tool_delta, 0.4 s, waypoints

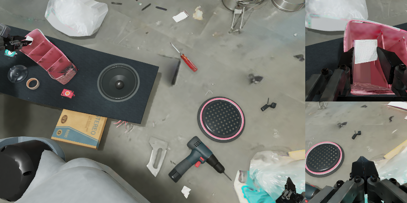R 458 825 12, 35 57 74, 90 1 -43, 0. L -541 856 583, 38 70 61, 85 0 -53, 33. Camera 1039, 0 94 33, 100 0 0

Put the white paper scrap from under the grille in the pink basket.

R500500500500500500500 L500498500500500501513
